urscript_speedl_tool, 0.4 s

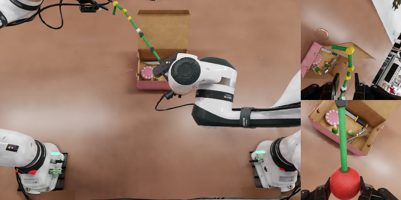R 111 776 360, 9 94 32, 82 -25 51, 53. L -178 631 663, 72 68 14, 55 -68 49, 32. Camera 1020, -1 93 37, 100 1 0

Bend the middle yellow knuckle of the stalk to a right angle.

speedl(in_tool([-0.002, 0.001, 0.000, -0.01, -0.01, -0.01]), a=5) # right
rq_move(218) # right
speedl(in_tool([0.000, 0.000, -0.001, 0.01, 0.01, -0.02]), a=5) # left
rq_move(163) # left
